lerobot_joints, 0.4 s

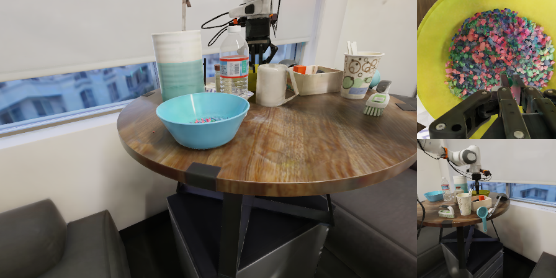R joints 8 31 -16 -78 7 106 -138, 702 -47 52, -2 -2 -100, -74 -67 3, 8. Camera 197 490 193, 74 -48 -47, -57 -82 -6
{"j1.pos": 8.4, "j2.pos": 30.9, "j3.pos": -15.8, "j4.pos": -77.6, "j5.pos": 6.8, "j6.pos": 106.5, "j7.pos": -138.0, "grip.pos": 9}

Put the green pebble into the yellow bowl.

{"j1.pos": 8.4, "j2.pos": 32.3, "j3.pos": -15.3, "j4.pos": -75.7, "j5.pos": 7.8, "j6.pos": 107.0, "j7.pos": -137.4, "grip.pos": 0}
